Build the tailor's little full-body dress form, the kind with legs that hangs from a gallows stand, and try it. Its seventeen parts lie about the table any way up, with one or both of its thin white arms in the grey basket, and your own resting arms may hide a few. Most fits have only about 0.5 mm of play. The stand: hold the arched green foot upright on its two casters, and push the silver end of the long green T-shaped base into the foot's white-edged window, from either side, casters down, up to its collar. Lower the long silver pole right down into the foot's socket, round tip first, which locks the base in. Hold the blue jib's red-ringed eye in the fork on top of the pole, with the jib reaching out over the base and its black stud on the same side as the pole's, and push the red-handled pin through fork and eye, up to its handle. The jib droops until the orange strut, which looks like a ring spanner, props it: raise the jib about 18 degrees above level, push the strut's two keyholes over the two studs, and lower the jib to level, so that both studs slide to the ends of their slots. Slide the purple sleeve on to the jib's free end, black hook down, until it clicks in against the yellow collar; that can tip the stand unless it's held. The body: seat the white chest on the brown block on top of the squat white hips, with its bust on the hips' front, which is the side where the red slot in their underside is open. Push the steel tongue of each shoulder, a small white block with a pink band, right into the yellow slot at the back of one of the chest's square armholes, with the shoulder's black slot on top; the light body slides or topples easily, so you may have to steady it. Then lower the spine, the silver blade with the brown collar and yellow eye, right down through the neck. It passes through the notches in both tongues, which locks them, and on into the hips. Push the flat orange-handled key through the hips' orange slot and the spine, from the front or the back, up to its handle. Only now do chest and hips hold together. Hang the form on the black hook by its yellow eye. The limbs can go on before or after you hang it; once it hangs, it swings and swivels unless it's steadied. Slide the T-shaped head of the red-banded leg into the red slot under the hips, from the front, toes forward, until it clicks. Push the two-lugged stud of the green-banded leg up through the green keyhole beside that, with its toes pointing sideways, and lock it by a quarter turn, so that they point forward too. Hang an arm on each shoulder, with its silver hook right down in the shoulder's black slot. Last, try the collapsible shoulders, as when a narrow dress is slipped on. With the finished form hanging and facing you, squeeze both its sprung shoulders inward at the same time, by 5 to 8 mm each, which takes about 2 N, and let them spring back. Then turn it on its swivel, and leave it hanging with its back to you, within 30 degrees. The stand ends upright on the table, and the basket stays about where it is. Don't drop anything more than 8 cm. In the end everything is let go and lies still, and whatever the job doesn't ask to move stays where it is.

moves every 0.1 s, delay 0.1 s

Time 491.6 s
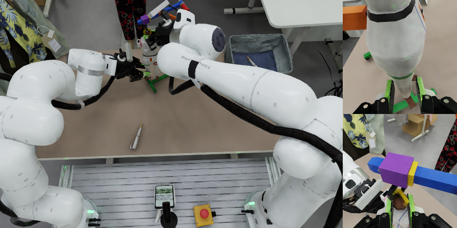C564 R479692430434550556564499576025e584642305 L475748428588547509510501400037e404653324

L500498501499526500500
L500500501499524501500
L499500500500521501500
L499499501500518500500
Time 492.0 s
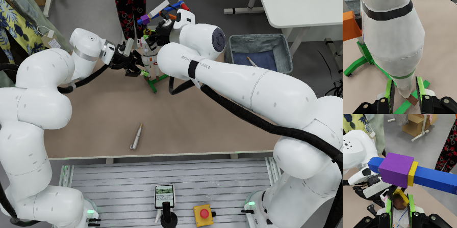C564 R479692430434550556564499576025e584642305 L475748428586547481477501403037e403662336

L499498500499510500500
hold
L500499498500500500463
L500499497500500500463
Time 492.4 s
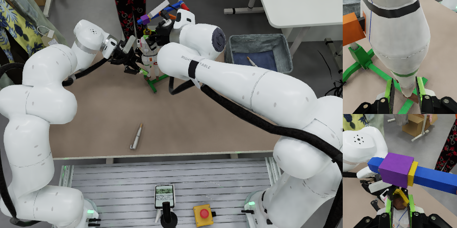C564 R479692430434550556564499576025e584642305 L475748429583547470466500406034e403668342

L500500498500500500466
L500500499500500500476
L500500500500500500478
L500500500500500500478
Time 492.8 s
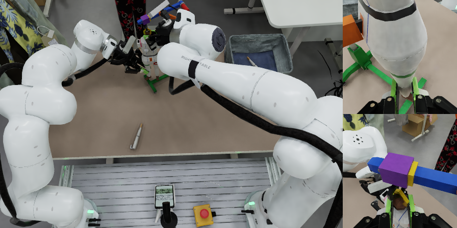C564 R479692430434550556564500576025e584642305 L475748429583547470466500406022e403666340

L500500500500500500478
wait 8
L500500500500493500490
L500499500500487500490
L500499498501481500490
L501499499501479500490
L502500499500476500490
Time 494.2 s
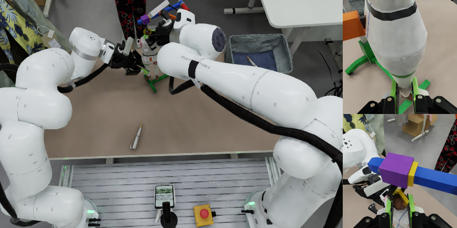C564 R479692430434550556564499576025e584642305 L475747429587547488486500401022e403660333

L502500499500475500490
L502500499501474500490
L501500499501475500490
L502500499500477500490
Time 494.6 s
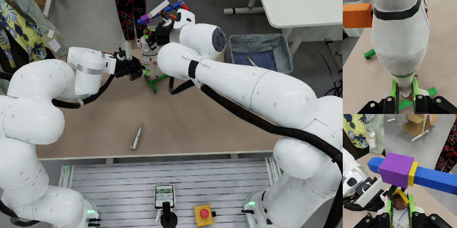C564 R479692430434550556564499576025e584642305 L475748429584548525529500404022e404650319

L502499500501478500490
L502499501501481500490
L502499500501484500490
L501499501500492500490
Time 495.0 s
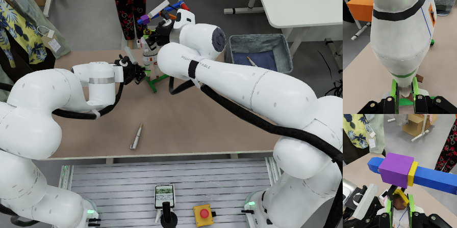C564 R479692430434550556564500576025e584642305 L475748429573548548555500416022e406647312

hold
hold
hold
hold
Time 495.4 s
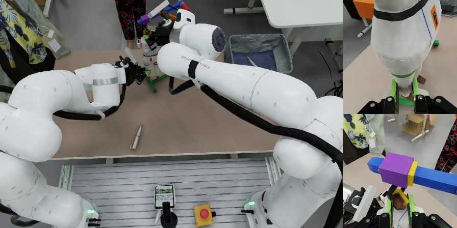C564 R479692430434550556564500576025e584642305 L475748429572548550556501417022e407646311

hold
hold
hold
hold
R500500499500500500515 L501499500501500500515
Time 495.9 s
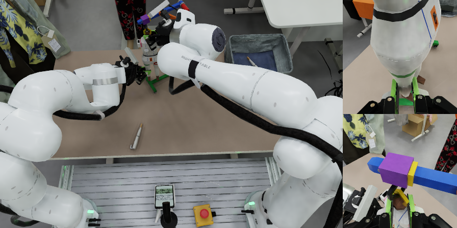C564 R479692430434550556565500576025e584642305 L475748429573548549556500417022e407646311

R500500499500500500515 L500499500501500500515
R500500499500500500515 L500499500500500500515
R500500500500500500508 L499500500500500500508
hold
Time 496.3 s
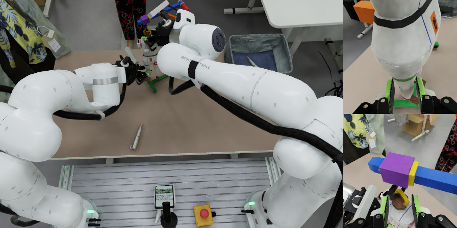C564 R479692430434550556564499576040e584642304 L476747430573547550556501417037e407646311

hold
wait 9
R507495494 L491494494
R513490488 L482489488
R519486482 L479483477497501499493
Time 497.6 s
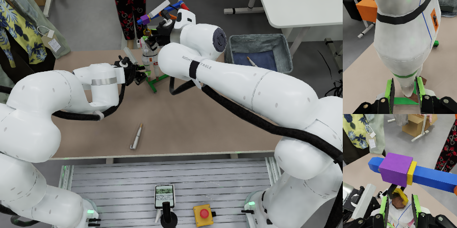C564 R481690428434550556565499576040e587642302 L472745428572547550556501417037e405645307

R520487481 L482483470493503499493
R516490485 L504491459484505500495
R512493488 L522498451476507501500
R505497494 L530506446472506505500
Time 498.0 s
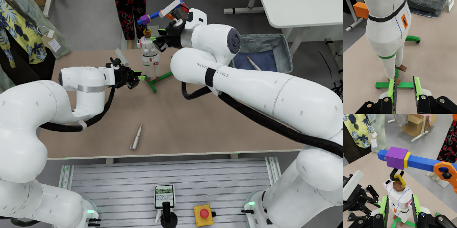C564 R488684422434550556564500577040e595639297 L474741410577555534550481416029e402641296

R501501499 L522508447472504508500
L512510445474501513500
L508512445475499516500
L500513448478495520500
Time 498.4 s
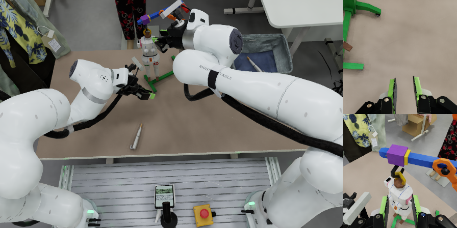C564 R489685421434550556564500576040e596639296 L482745387568574506554456428029e402640288

L494514452480493522500
L485514458484490525500
L480513462487489527500
L474511470493486528500
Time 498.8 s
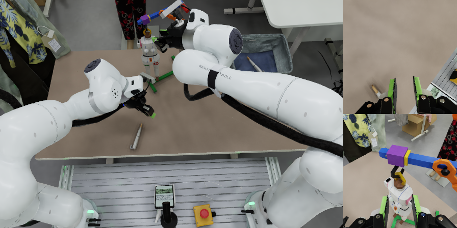C564 R489685421434550556564500576040e596639296 L479750369544589491573459446029e402640281

L472509475497484527500
L472506483502484524500
L475504490504486520500
L482501497505490514500
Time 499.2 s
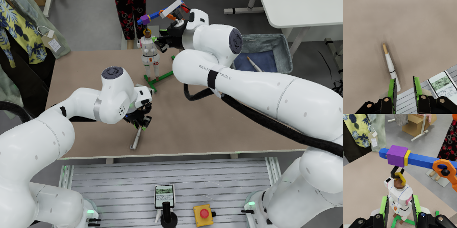C564 R489685421434550556564499576040e596639296 L467754358508600494595491469029e404640271

L487500499504492510500
L494500501503496505500
L498499501
hold
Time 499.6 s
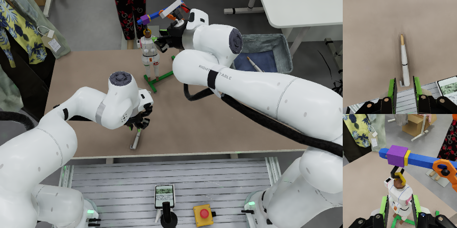C564 R489685421434550556564499576040e596639296 L463754358499600497597500475029e405641268

L500499502e496499503
Le496499503
hold
hold
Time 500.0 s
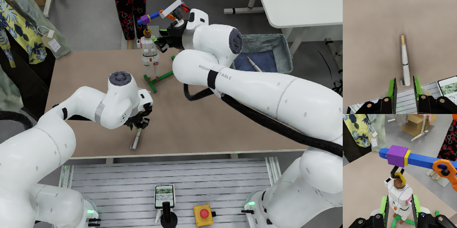C564 R489685421434550556564499576040e596639296 L463754358499600497597500475029e404641268

hold
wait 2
L501511500
L501522499
L501530498
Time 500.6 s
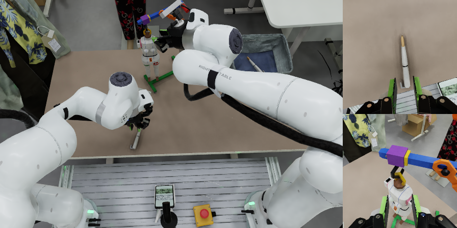C564 R489685421434550556564499576040e596639296 L463758358499600497597500475029e405641271

L501529499
L500525500
L500524500
L499518500
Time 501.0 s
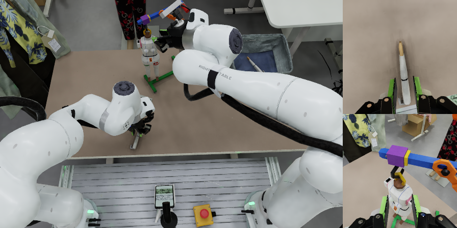C564 R489685421434550556564499576040e596639296 L464770358499600497597500475029e406640278

L500514500
L500506500
L500502500
L499499500500499500470
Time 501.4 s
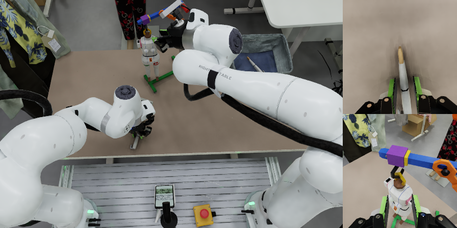C564 R489685421434550556564499576040e596639296 L464773357499600497597500475029e407640281

L499499500500499500470
L499499499500500500473
L500500499500500500483
L500500499500500500488
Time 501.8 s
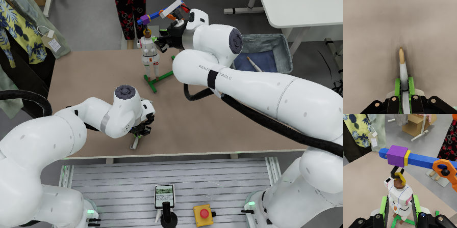C564 R489685421434550556564499576040e596639296 L464773357499600497597501476012e407640280

L500500500500500500488
L500500500500500500488
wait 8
R504503497500495499500 L500487500
R507507495499490498500 L500473500
R506503491500486501500 L490472507503512506490
R501497489502485503500 L481482514505523512490
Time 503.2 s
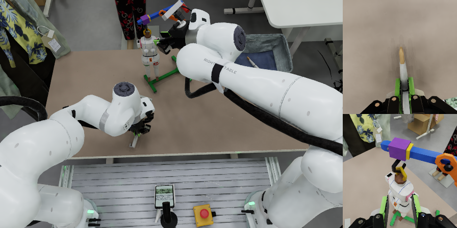C564 R491687420429552548555498584040e598639296 L462764358496600500595504468012e407640276

R496496489504488504500 L476493524507527516490
R497496493503491503500 L475492529507529517490
R498496496502495502500 L476489532508530518490
R499498498 L478487533508530519490
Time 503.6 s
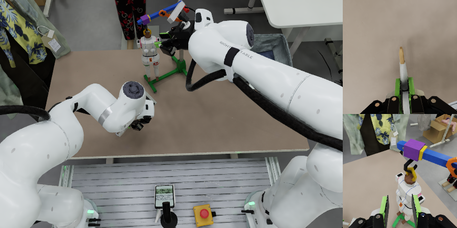C564 R490685417421547540543497590040e600639296 L451761369474595516568530433012e407640275

L481484536508529520490
L483482537508528520490
L486479539507528521490
L489477540507528522490
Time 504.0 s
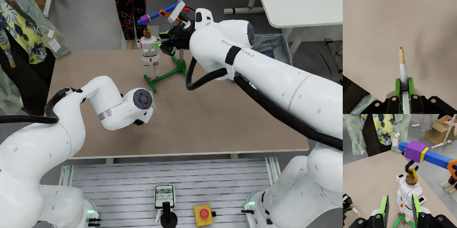C564 R490685417421547540543497590040e600639296 L442753384459581541520552417012e408641275

L494474541508527522490
L497473541508526523490
L500470540508525524490
L504469539509525524490
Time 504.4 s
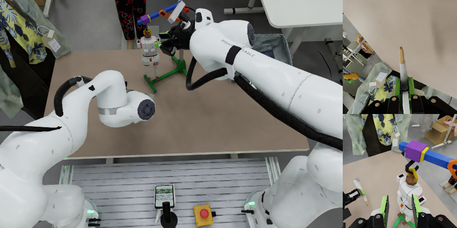C564 R490685417421547540543497590040e601639296 L439740401454560566467557425012e409641277

L509466537509524525490
L512466535509524526490
L518464534510523526490
L520464532511522526490
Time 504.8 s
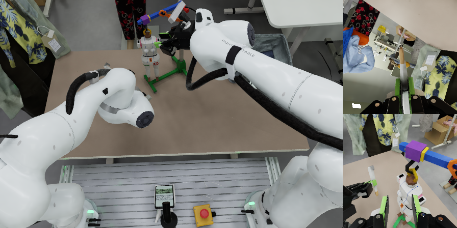C564 R490685417421546540543497590040e601639296 L443724416464533587423542452012e410641279

L525464527512521527490
L528464524513520527490
L528470518511517523490
L526475514510514520490
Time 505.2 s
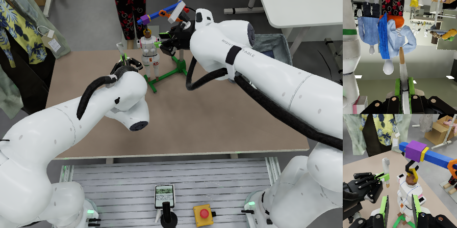C564 R490685417421546540543497590040e601639296 L454709426483507598402511482012e411641282

L523487509506508511490
L521498505502503504490
L513502503
L504499502
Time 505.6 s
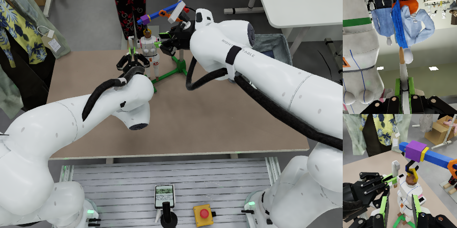C564 R490685417421546540543497590040e601639296 L462706428489501599401500489012e411641286

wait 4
L503501500
L506501500501500500490
L507502501
L507502502
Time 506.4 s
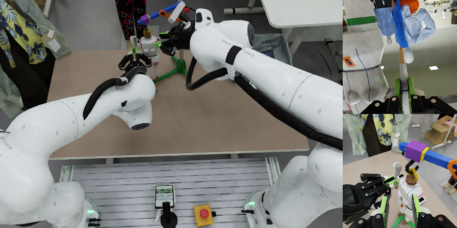C564 R490685417421546540543497590040e601639296 L463706428489500599401500489012e410641287

L504502502
L503502501
L501505500
L501505500
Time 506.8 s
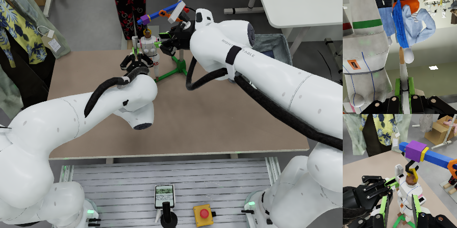C564 R490685417421546540543497590040e601639296 L464707429489500599401500489012e410641289

L501505500
L502505500
L501506500
L501505501
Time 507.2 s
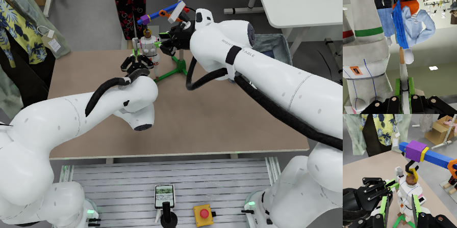C564 R490685417421546540543497590040e601639296 L464710428489500599401500489012e410641291

L501504501
L501505500
L501506500
L501506500
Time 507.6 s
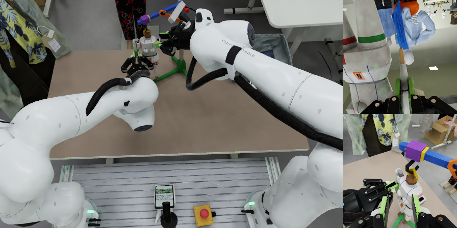C564 R490685417421546540543497590040e601639296 L464712428489500599401500489012e410642293

L501503501
hold
hold
hold
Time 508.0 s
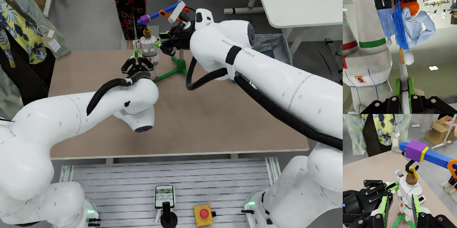C564 R490685417421546540543497590040e601639296 L464712429489500599401500489012e410642294

hold
hold
hold
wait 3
L501500500501500501514
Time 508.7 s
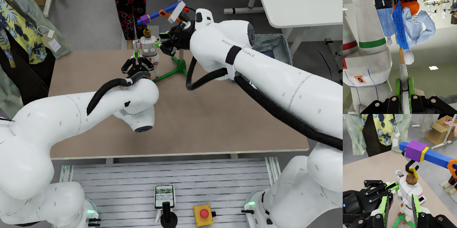C564 R490685417421546540543497590040e601639296 L465712429489500599401500489012e410642294

L501500500501500501513
L500500500500500500513
L500499499500500500505
L499499499
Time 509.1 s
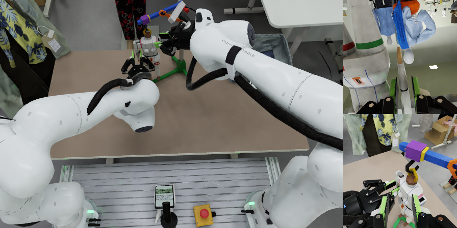C564 R490685417421546540543497590040e601639296 L465712429489499599401500489025e410642295

hold
hold
hold
hold
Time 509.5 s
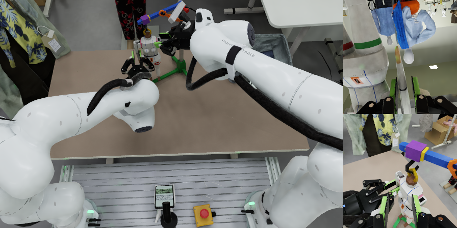C564 R490685417421546540543497590040e601639296 L465712428489499599401500489025e410642293

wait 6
R514507507497501496490 L501500492
R527514513495501493490 L502500483
R543523517492502488492 L503500475
R549527518490503487500 L502500474
R553530515489505486500 L501501480
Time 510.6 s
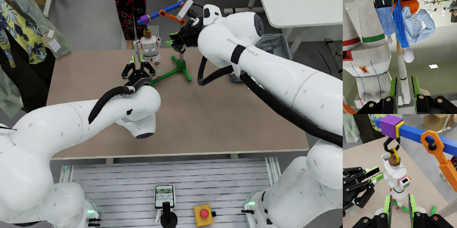C564 R506694424430561537546499589030e602639296 L466712420489499599401499489025e411641287

R554530513489506486500 L501500485
R555529511489507486500 L501501494
R555529512489507486500
R554530516490508487500
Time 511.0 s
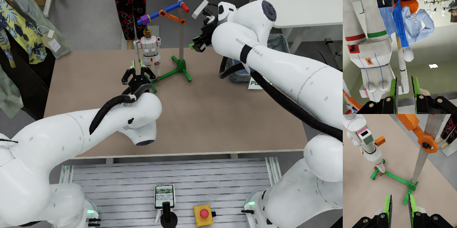C564 R530706429448579532554502584030e601639299 L466712416489499599401499489025e412641282

R552530519490509487500
R549532523490509488500
R549532525489509488500
R551532525489509489500
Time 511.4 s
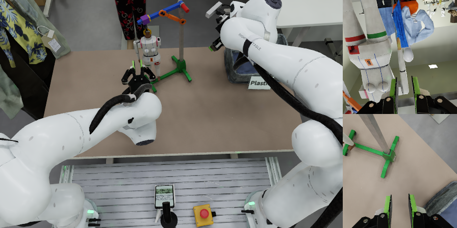C564 R549718437464589527564503577030e598641306 L466712416489499599401500489025e412641282

R551532523490509490500
R553531520490509491500
R554531517490510491500
R552529514491510491500
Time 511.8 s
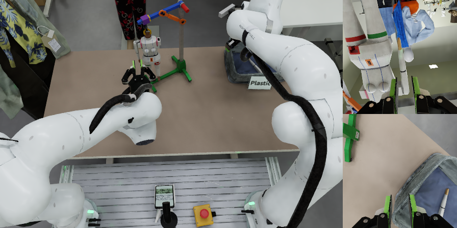C564 R571732447481597517575503567030e592646319 L466712416489499599401500489025e412641282

R550528511491509492500
R549526508491508493500
R551525507492509494500
R545522504493508494500
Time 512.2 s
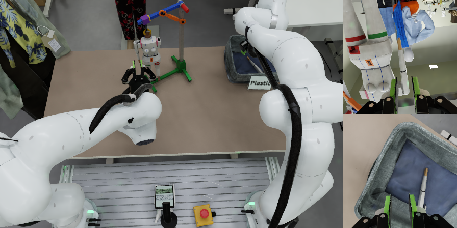C564 R595746452495600506584501554030e589654332 L466712416489499599401500489025e412641282

R539520501493507495500
R528514501495505496500e508511515
R522511501496504497500e509508511
R511504500498502499500
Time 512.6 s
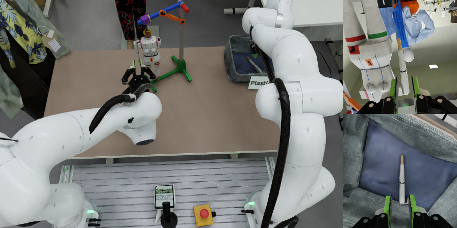C564 R608752453501600499588500547030e590659338 L466712416489499599401500489025e412641282

R503501500
hold
hold
R502501499
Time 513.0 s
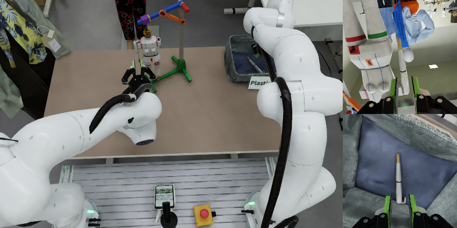C564 R608752453501600498588500548030e591659339 L466712416489499599401500489025e412641282

R502501499
hold
hold
hold
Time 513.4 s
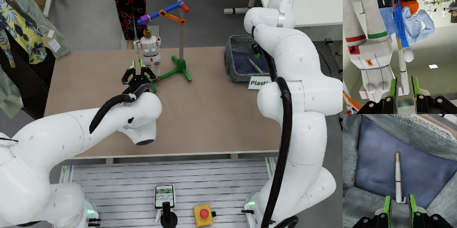C564 R609753453501600498588500547030e591660340 L466712416489499599401500489025e412641283

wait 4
R499511500500501500500
R497521500
R496530500501501500500
R497529500
R498524500
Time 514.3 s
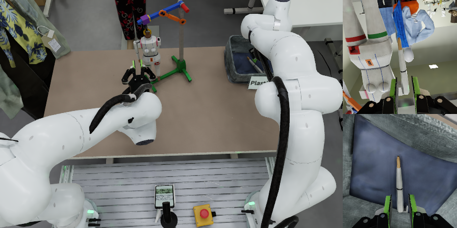C564 R608763452501600498589500546030e590662342 L466712416489499599401500489025e412641283

R499523501
R499519501
R500515500
R500505500
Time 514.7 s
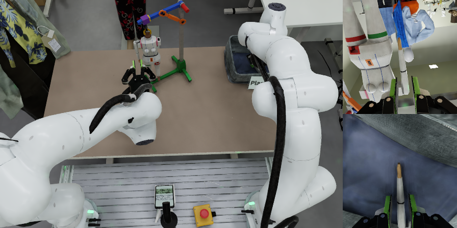C564 R607772452501600498589500546030e589664343 L466712416489499599401500489025e412641283

hold
R500499500500500500470
R499500500500500500470
R499500500500500500474
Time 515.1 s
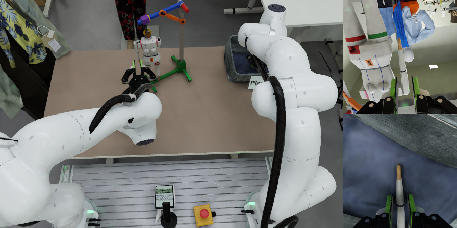C564 R607772452501600498589500546016e589664344 L466712416489499599401500489025e412641283

R500500500500501500484
R500500500500501500488
R500500500500500500488
R500500500500500500488
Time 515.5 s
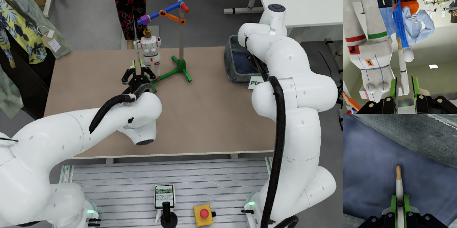C564 R607772452501600498589500545012e589664344 L466712416489499599401500489025e412641282

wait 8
L495505499496497490500
L490511499493494480500
L488514497491490472500
L489516495490488467500
L493516492490487465500
